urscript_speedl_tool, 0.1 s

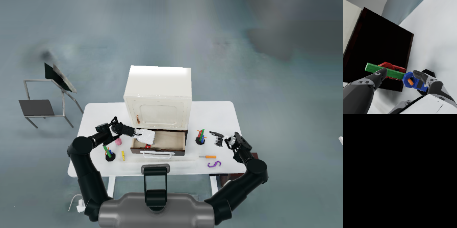R 285 1150 648, -76 31 57, 49 85 20, 40, tips 10 108 204, 8 174 212, -5 121 139, -23 127 137, -41 133 146. L -128 1107 554, 2 98 19, 98 2 -19, 43, tips 4 103 200, 5 173 205, 14 120 137, 31 123 129, 49 129 136. Camera 1267, 1 82 57, 100 -1 0

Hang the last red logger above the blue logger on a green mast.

speedl(in_tool([0.000, 0.000, 0.000, 0.00, 0.00, 0.00]), a=5) # right
rq_move(135) # right
set_thumb([0.000, 0.000, 0.000]) # right
set_index([0.000, 0.000, 0.000]) # right
set_middle([0.000, 0.000, 0.000]) # right
set_ring([0.000, 0.000, 0.000]) # right
set_little([0.000, 0.000, 0.000]) # right
speedl(in_tool([-0.018, -0.004, 0.107, 0.00, 0.00, 0.00]), a=5) # left
rq_move(118) # left
set_thumb([0.000, 0.000, 0.000]) # left
set_index([0.000, 0.000, 0.000]) # left
set_middle([0.000, 0.000, 0.000]) # left
set_ring([0.000, 0.000, 0.000]) # left
set_little([0.000, 0.000, 0.000]) # left
